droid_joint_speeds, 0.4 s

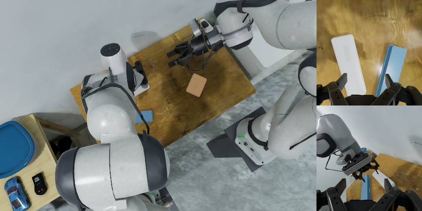R joints 36 1 -39 -148 87 110 -105, 448 -99 226, 20 92 -33, 68 -37 -63, 87. L joints -32 17 8 -130 -8 134 84, 438 101 70, -22 2 -97, -96 19 22, 88. Camera 125 140 1103, 20 -12 -97, -51 -86 0

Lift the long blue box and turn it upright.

[0.00, 0.18, 0.02, -0.03, 0.16, -0.30, -0.31, 0.01, 0.01, -0.15, -0.05, -0.23, 0.10, 0.08, 0.15, 0.00]
